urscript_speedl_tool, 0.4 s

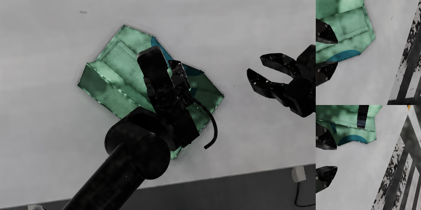R 216 1003 353, -53 63 57, 73 -1 69, 32. L 12 1082 377, -10 74 67, 91 -20 36, 35. Camera 1161, 0 96 26, 100 0 0

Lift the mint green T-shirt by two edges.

speedl(in_tool([-0.015, -0.001, 0.027, 0.03, -0.04, 0.02]), a=5) # right
rq_move(170) # right
speedl(in_tool([-0.015, 0.008, 0.019, 0.01, -0.04, -0.01]), a=5) # left
rq_move(166) # left
